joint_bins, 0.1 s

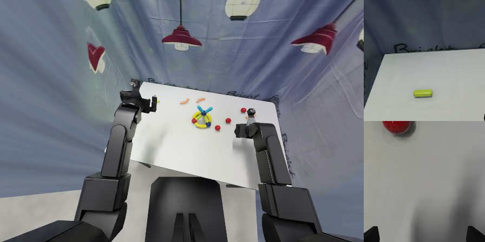R joints 2 9 -6 -95 -10 1 72, 477 -293 101, 37 -3 -93, -8 -100 0, 65. L joints 3 -8 -4 105 0 -4 -39, 589 203 266, 92 -6 -38, -13 -98 -15, 99. Torso joints 0. Base. Camera 220 26 672, 50 0 -87, 0 -100 -1

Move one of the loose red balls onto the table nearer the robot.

128 128 128 128 128 128 128 166 128 128 128 128 128 128 128 253 128 132 127 129
